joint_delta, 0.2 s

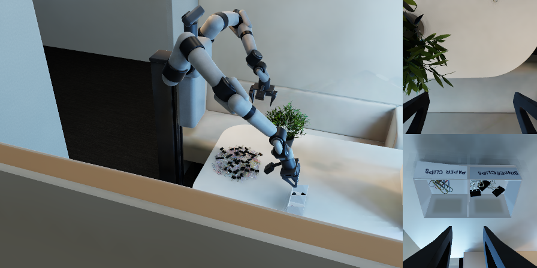R joints -64 24 -92 -43 -71 -27 -8, 590 -246 114, 39 1 -92, -1 100 1, 32. L joints -53 74 -75 -141 -8 59 -58, 341 192 224, -2 2 -100, -100 -3 2, 89. Torso joints 680. Base. Camera 642 -1595 1248, -27 78 -56, 94 33 0

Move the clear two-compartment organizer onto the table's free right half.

R462510500495521414495501 B500500500
